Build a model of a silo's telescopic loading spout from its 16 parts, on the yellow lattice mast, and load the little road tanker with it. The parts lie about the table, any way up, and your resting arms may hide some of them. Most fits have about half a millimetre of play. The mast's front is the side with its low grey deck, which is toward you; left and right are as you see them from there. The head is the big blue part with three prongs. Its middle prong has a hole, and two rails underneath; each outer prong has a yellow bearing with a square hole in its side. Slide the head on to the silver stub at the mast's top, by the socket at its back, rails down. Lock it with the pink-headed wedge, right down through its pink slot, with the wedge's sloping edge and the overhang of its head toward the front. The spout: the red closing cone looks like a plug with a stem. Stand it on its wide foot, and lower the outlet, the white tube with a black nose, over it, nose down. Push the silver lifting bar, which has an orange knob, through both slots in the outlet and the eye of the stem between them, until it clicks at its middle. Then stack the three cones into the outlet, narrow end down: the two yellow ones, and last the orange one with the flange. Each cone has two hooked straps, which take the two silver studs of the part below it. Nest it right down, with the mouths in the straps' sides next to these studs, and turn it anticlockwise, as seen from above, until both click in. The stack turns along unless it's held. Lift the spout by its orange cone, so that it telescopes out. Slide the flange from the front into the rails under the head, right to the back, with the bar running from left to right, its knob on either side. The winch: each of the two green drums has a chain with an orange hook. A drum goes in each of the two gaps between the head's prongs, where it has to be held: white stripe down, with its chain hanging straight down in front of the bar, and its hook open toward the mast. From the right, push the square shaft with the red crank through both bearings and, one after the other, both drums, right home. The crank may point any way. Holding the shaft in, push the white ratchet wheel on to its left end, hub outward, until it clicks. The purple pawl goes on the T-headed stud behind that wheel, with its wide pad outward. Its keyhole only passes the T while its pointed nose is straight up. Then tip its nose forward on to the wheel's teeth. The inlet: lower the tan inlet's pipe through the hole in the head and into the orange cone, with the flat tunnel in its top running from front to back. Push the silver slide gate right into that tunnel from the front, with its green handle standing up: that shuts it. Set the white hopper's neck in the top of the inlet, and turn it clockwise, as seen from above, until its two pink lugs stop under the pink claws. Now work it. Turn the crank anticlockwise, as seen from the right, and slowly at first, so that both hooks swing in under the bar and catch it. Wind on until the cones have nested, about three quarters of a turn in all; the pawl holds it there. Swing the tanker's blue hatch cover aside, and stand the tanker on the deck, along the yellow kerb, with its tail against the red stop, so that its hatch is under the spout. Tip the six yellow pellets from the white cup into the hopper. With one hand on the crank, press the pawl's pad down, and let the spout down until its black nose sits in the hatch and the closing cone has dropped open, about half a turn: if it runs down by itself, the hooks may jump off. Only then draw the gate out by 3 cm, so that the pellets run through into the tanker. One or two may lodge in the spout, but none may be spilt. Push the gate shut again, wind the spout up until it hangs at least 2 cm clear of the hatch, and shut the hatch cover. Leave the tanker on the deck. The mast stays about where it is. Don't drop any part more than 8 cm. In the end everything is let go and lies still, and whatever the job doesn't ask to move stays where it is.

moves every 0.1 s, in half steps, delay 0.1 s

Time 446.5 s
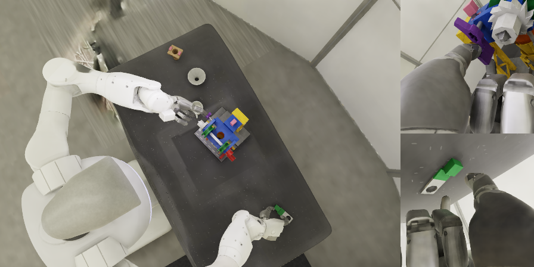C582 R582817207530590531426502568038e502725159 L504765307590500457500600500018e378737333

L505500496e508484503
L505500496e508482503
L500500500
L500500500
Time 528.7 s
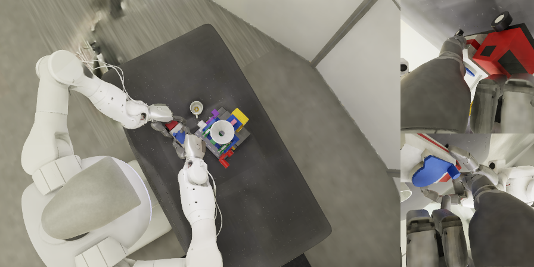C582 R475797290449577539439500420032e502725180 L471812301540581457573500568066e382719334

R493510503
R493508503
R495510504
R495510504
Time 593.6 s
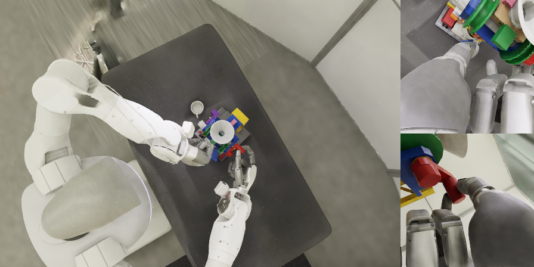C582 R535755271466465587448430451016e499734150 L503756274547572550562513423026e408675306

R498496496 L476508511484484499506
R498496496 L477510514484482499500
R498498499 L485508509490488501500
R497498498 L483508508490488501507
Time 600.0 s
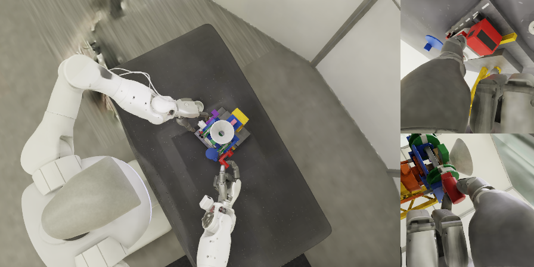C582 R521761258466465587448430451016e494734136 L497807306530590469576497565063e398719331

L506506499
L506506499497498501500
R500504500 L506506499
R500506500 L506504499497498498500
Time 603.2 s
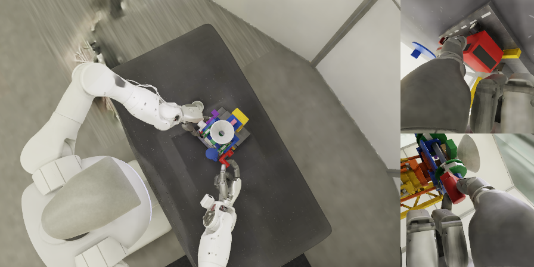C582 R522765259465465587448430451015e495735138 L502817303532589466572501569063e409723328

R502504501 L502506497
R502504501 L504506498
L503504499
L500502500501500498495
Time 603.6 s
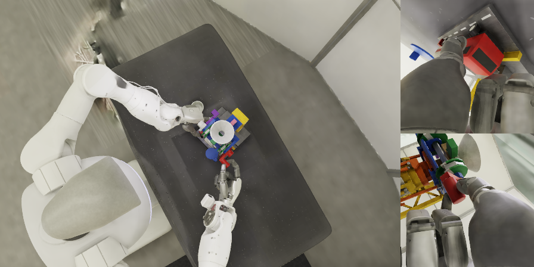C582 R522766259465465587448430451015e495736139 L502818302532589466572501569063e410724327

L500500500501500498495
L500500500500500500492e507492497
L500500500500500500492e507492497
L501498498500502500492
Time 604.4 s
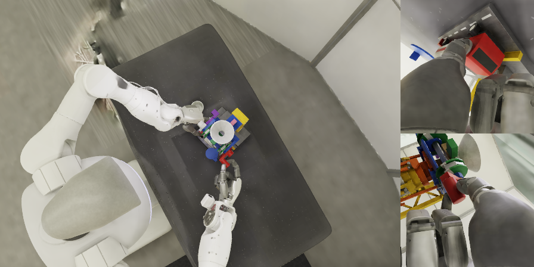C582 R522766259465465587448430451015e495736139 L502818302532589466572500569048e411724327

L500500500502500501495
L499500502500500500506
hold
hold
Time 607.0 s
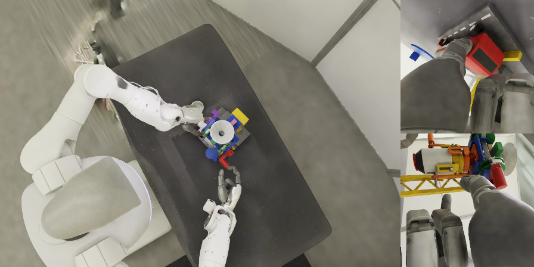C582 R523788255462494592426442466024e495739140 L502818302532589467572500569048e411724327

R484582521476504460492e503534528
R486582522476506460493e502536530
R487586520477506461495
R490548512488502478495
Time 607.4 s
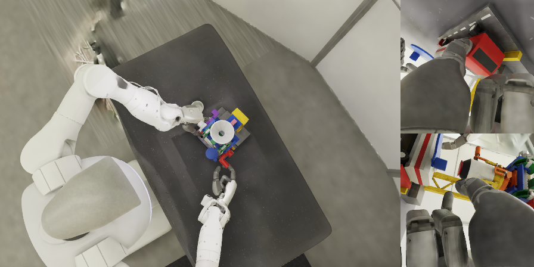C582 R521805259468522592410462477009e496744147 L502818302532589467572500569048e411724327

R495512504496500495495
hold
hold
hold
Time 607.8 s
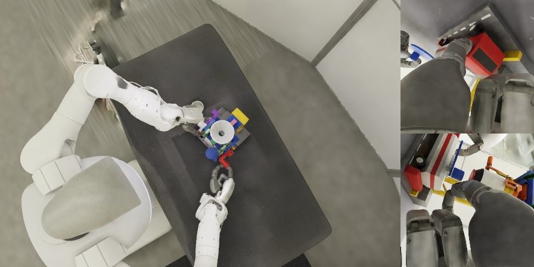C582 R520809260469527591408467479000e496746150 L502818302532589467572500569048e411724327

R503500499500500500506
R493500507
R482500517
R484500514
R489500510
R491502511
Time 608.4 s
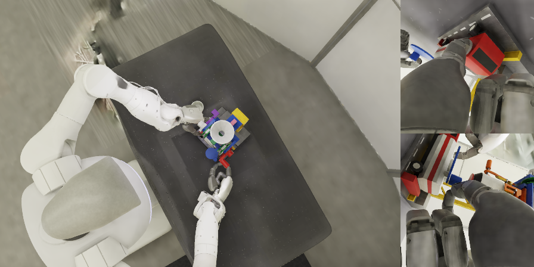C582 R517809262469527591408467479000e496746151 L502818302532589467572500569048e411724327

R483502511
R478500507
R476500511
R476500515e494514501
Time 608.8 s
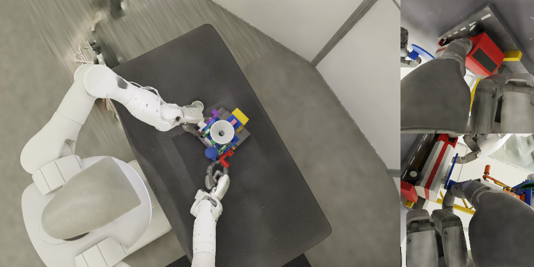C582 R514809264469527591408467479000e497747152 L502818302532589467572500569048e411724327

R481500511e496512500
R485502512
R484500518
R484500518
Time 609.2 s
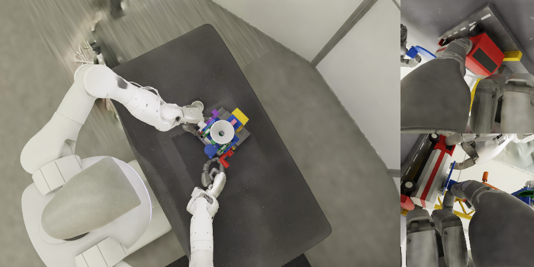C582 R510809267469527591408467479000e496749153 L502818302532589467572500569048e411724327

R489502521
R489502524
R490500522
R494500520
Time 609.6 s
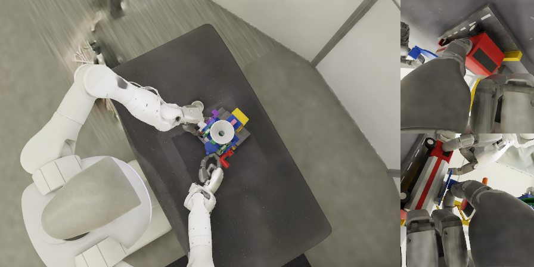C582 R507809271469527591408467479000e496750156 L502818302532589467572500569048e411724327

R499500521
R499500521
R499500516
R500500514
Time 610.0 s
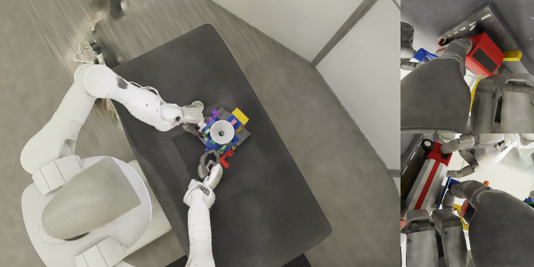C582 R507809275469527591408467479000e497751160 L502818302532589467572500569048e411724327

R503500514
R503500514
R501500513
R501498513
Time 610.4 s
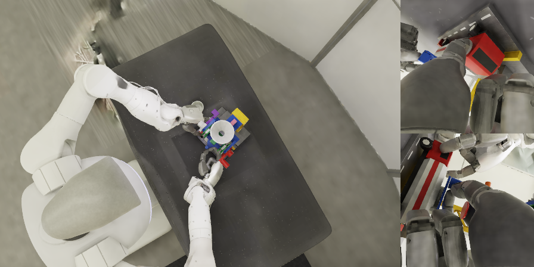C582 R507809278470527591408467479000e497752162 L502818302532589467572500569048e411724327

R500498507
R501500506e497510498
R503500507e496510500
R503502507
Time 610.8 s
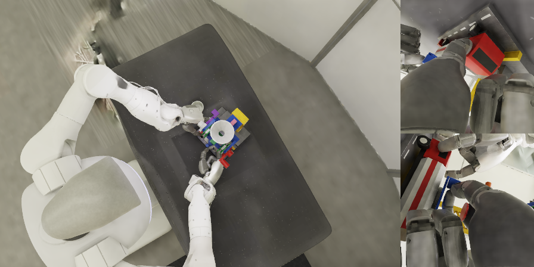C582 R508809280469527591408467479000e496753163 L502818302532589467572500569048e411724327

R503500507
R503500507
R502500508
R501500506
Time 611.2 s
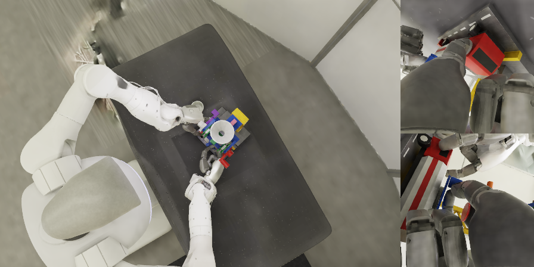C582 R508809281470527591408467479000e496753164 L502818302532589467572500569048e411724327

R502500504
R504500505
R505500508
R503500507
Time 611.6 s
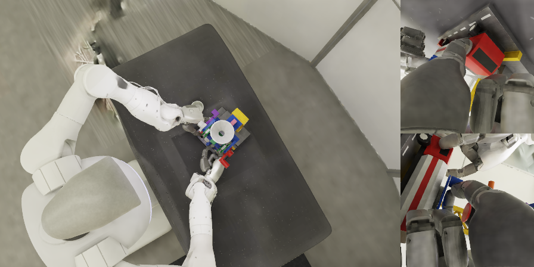C582 R509809282470527591408467479000e496753165 L502818302532589467572500569048e411724327

R503500507
R503500507
R502500504
hold
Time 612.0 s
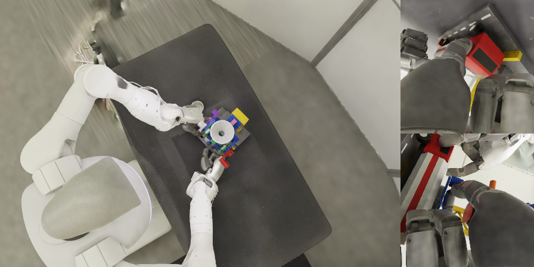C582 R510809283469527591408467479000e496754166 L502818302532589467572500569048e411724327

hold
hold
R500498496500500500514
R501496491500500500512
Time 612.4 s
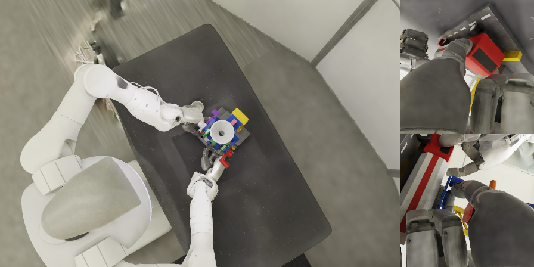C582 R510809283469527591408467479002e496754166 L502818302532589467572500569048e411724327

R503496492500500500507
R499500494504502500517
R493500496506504502517
R493502496506506502510
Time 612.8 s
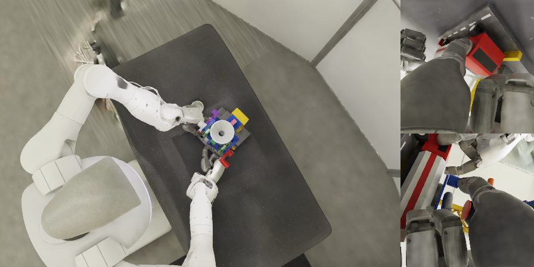C582 R510809282470525592408467479021e496754164 L502818302532589467572500569048e411724327

R496500500504504500500
R495502504
R496500507502502501500
R496502507
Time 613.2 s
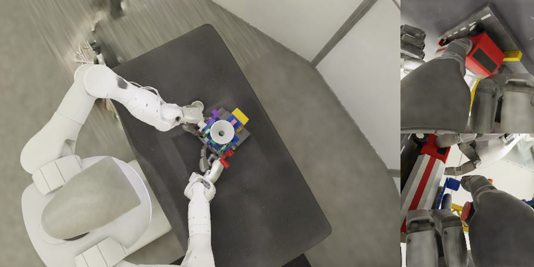C582 R509809282472523593408467481026e495755164 L502818302532589467572500569048e411724327

R496502507
R498502503
R498502503502502501500
R498502506
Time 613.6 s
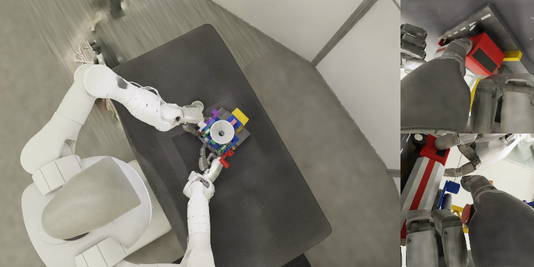C582 R508809283473522594408466481026e495756165 L502818302532589467572500569048e411724327

R496502507502502501500
R494504506e492516502
R495504504
R496504502502500501495
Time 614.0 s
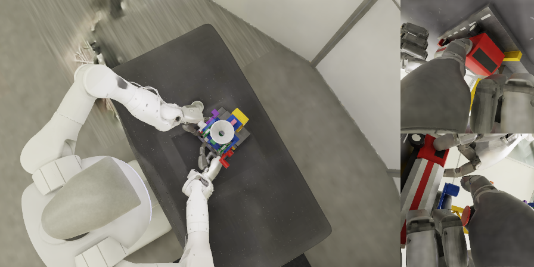C582 R508809285474520594408466482026e494758166 L502818302532589467572500569048e411724327

R497502501500500500495
R497502501500498500493
R498504499500500500493
R498502499499500502493
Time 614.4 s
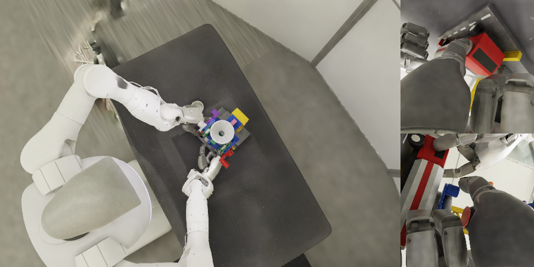C582 R508809285474520595407467482019e494759166 L502818302532589467572500569048e411724327

R498502499499500502494
R500502500500500500495
R500502500500500500495
R498502499500500500495
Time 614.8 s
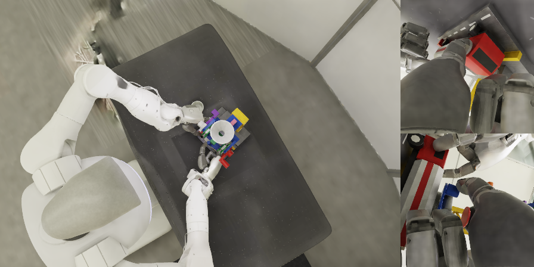C582 R508809285474520595408467482015e493759166 L502818302532589467572500569048e411724327

R498502499500500500507
hold
hold
hold
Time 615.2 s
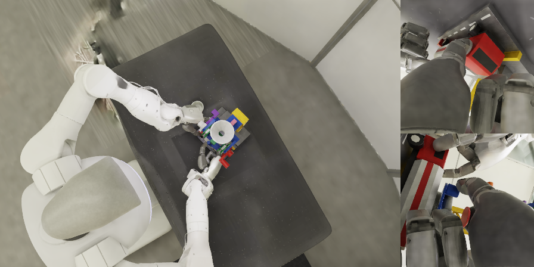C582 R508809285474520595408467482014e493759166 L502818302532589467572500569048e411724327

hold
R502502501
R502500504
R504500505
R506500506
R505500508
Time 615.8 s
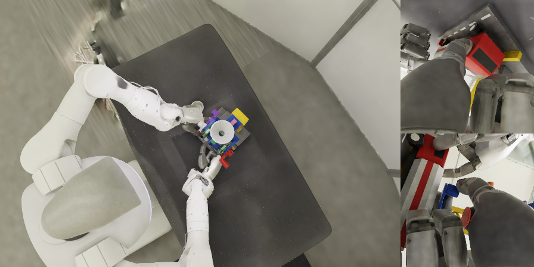C582 R508809286474520595408467481014e493759167 L502818302532589467572500569048e411724327

R505500508
R502500504
R502500504
R504500505
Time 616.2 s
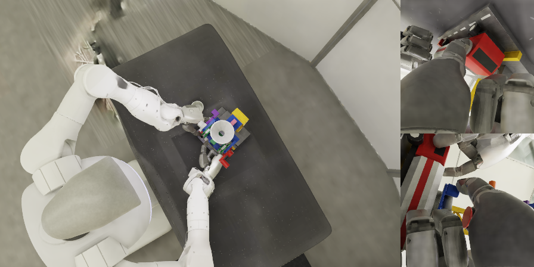C582 R509809287474520595407467482014e493759168 L502818302532589467572500569048e411724327

R502500504
R500500500
hold
R501500498
hold
R502498501
R504498505
R506500506
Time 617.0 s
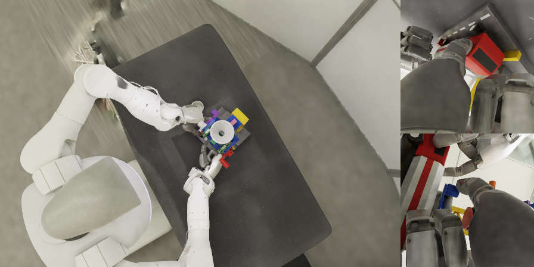C582 R509809287474520594408467481014e493759168 L502818302532589467572500569048e411723327

R500500500
R500500500
hold
hold
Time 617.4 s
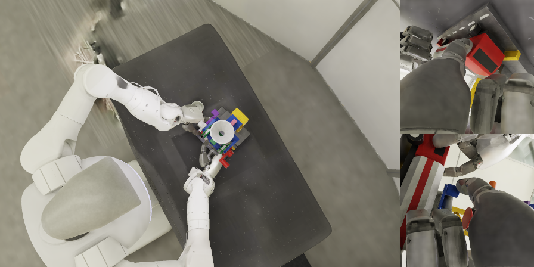C582 R509809287474520594408467481014e493759168 L502818303532589467572500570047e411723327

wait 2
R501500498500500500514
R499500497500500500513
R501496487500500500507
R506492476
R510490473
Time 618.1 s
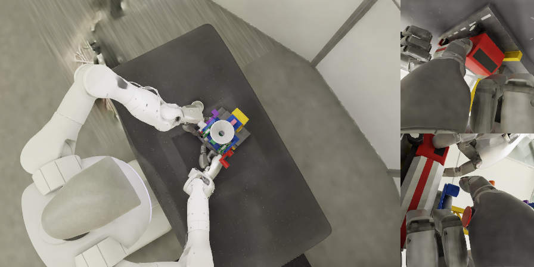C582 R509809285474520594408466481022e494759167 L502818302532589467572500569047e411724327

R505494484
R505494484
R506492480
R510494478
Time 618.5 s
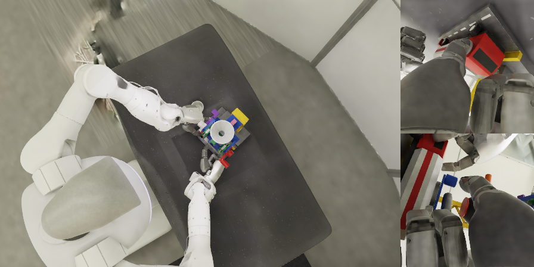C582 R510808281474520594408466481022e494757162 L502818302532589467572500569047e411724327

R506494480
R505494482
R505494484
R505496489
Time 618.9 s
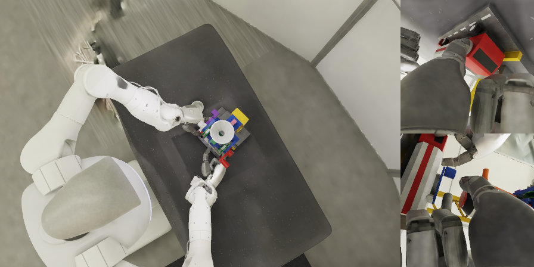C582 R512807277474520594408466482022e494755159 L502818302532589467572500569047e411724327

R504496491
R505494489
R505494489
R504496491
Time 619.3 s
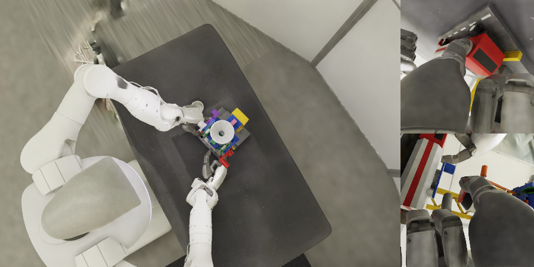C582 R512806275474520594408466482022e494755157 L502818302532589467572500569047e411724327

R501496491
R503496492
R503496492
R503496492
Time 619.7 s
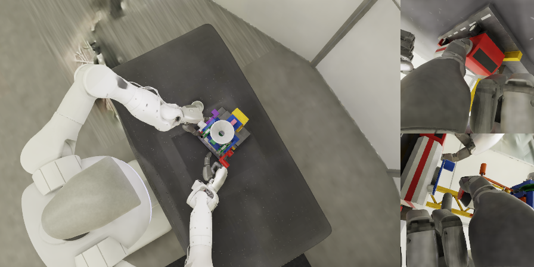C582 R513806273474520594408466482022e494754155 L502818302532589467572500569047e411724327

R503496492
R502496494
R502496494
R503496492e495504490
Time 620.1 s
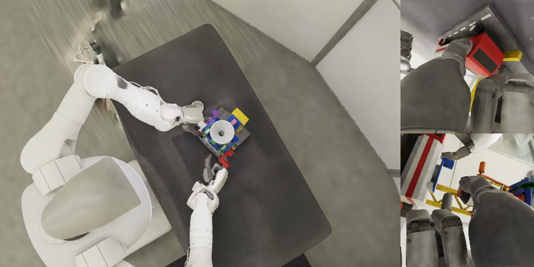C582 R513805271474520594408466482022e494753153 L502818302532589467572500569047e411724327

R503496492e495504490
R503500492
R504498493
R502498494
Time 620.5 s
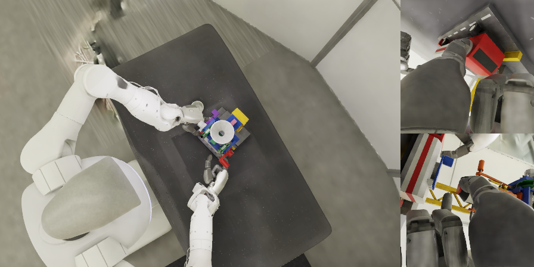C582 R514805270474520594408466481022e494754152 L502818302532589467572500569047e411724327

hold
hold
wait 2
L501500498500500500490
L504500498
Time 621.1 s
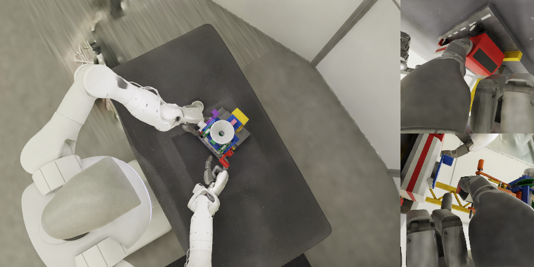C582 R514805269474520594408466481022e494753151 L502818302532589467572500569047e411724327

L501500498500500500524
L500500500500500500524
L500500500500500500515
hold
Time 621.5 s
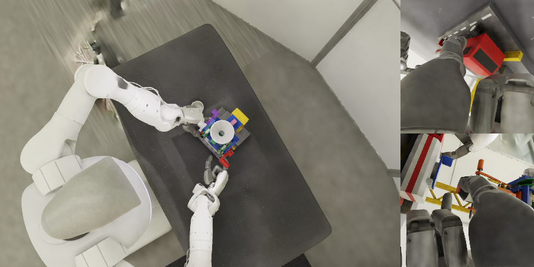C582 R514805269474520594408467481022e494753151 L503818302532589467572500569064e411724327

hold
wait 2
R504496491 L496490502
R507492478 L494480506
R507490474 L493478510
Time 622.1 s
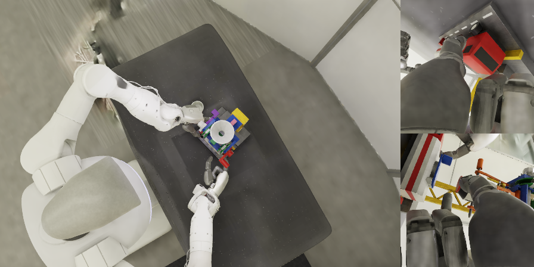C582 R514804268474520594408467481022e494753150 L502817302532589467572500569065e410723327

R507490474 L491478511
R505494484 L494486506
R505496484 L491486506
R504494479 L486482507
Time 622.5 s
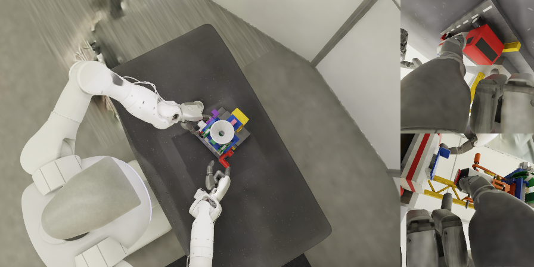C582 R516802263474520594408467481022e493750146 L501813304532589467572500569065e407720328

R506492476 L485478509
R508492477 L485478509
R506494483 L488484507e492478502
R504496486 L487486506e490478501
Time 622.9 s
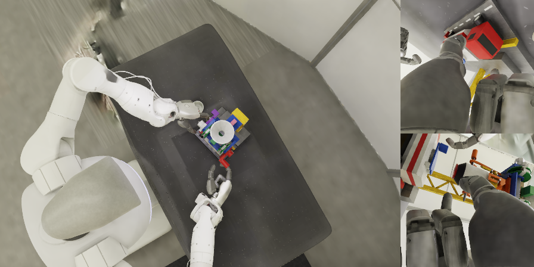C582 R517801259474520594408467481022e492748142 L497809305532589467572500569065e403717330

R504494483 L482482505
R505494482 L478482507
R504494483 L480482506
R503494485 L482484505
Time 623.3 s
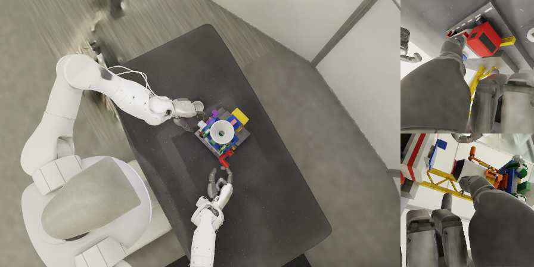C582 R518800255474520594408467481022e492747139 L494806306532589467572500569065e400713330

R504496486 L484486506
R505496489 L487490506
R502498494 L488490504
L488490504
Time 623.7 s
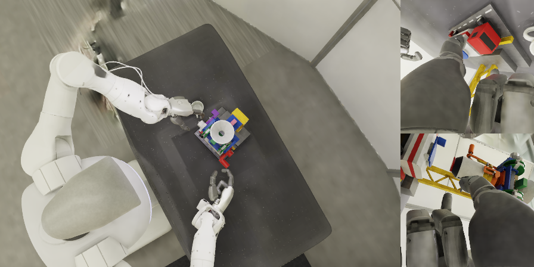C582 R519799253474520594408467481022e491746137 L490803307532589467572500569065e396711331

L489492502
L491492503e497486498
L491492503e497484498
L494492501
